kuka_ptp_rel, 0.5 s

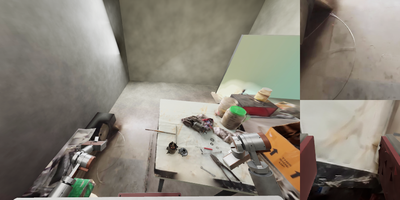R joints 111 -65 -96 -118 -8 132 -25, 312 -541 125, 6 -52 -85, 29 -81 52, 32. L joints -80 -89 103 -101 16 44 -18, 550 420 -15, 75 1 -66, -1 -100 -3, 84. Torso joints 84. Base. Camera 58 -2 801, 80 0 -61, -1 -100 0

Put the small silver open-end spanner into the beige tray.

R: PTP_REL {A1 4.87, A2 -7.81, A3 12.03, A4 0.34, A5 23.20, A6 8.59, A7 -16.37}
R: GRIP(32.3)
SET_base({forward 0.0, left 0.0, turn_left 0.15})
